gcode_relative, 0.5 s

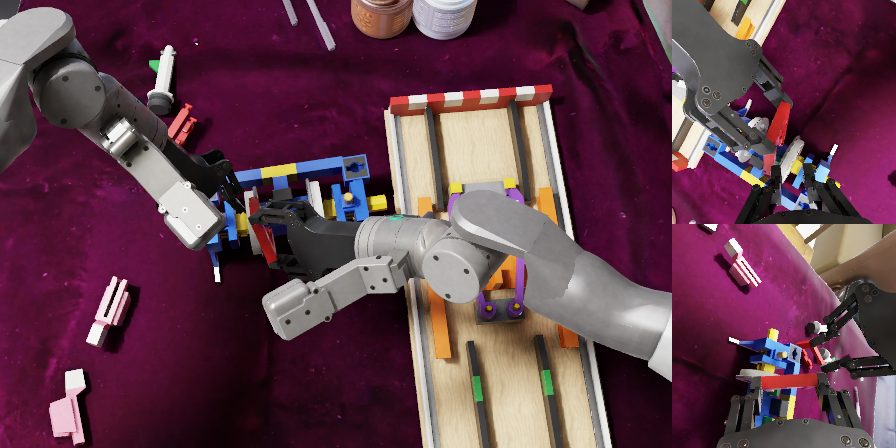R 409 100 194, 20 77 -60, 64 36 67, 50. L 434 150 203, -17 -48 -86, -67 70 -25, 21. Camera 126 13 1113, 32 2 -95, 6 -100 0

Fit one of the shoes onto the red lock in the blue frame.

T1 G91 G1 X22.1 Y28.8 Z-6.6 A-3.3 B17.6 C-5.4 S7.6
T2 G91 G1 X-23.7 Y29.0 Z-22.3 A-6.6 B2.1 C18.5 S21.3
